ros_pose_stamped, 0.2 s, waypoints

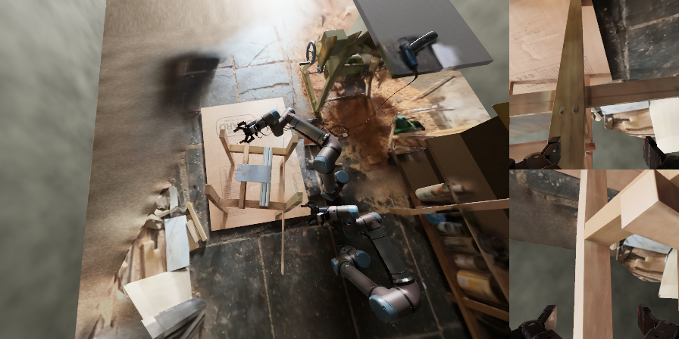R 807 -591 518, 90 32 -29, -35 93 -7, 88. L 439 -46 449, 87 -10 -49, 18 98 13, 88. Camera 745 5 1651, -3 -30 -95, -99 10 0
right_pose: {position: {x: 0.8070, y: -0.5907, z: 0.5181}, orientation: {x: -0.164, y: 0.785, z: 0.081, w: 0.591}}
right_gripper: {position: 0.0876}
left_pose: {position: {x: 0.4391, y: -0.0460, z: 0.4494}, orientation: {x: 0.111, y: 0.855, z: 0.010, w: 0.506}}
left_gripper: {position: 0.0875}

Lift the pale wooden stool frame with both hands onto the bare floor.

right_pose: {position: {x: 0.8070, y: -0.5905, z: 0.5179}, orientation: {x: -0.165, y: 0.785, z: 0.081, w: 0.592}}
left_pose: {position: {x: 0.4116, y: -0.0940, z: 0.4557}, orientation: {x: 0.115, y: 0.835, z: -0.014, w: 0.537}}
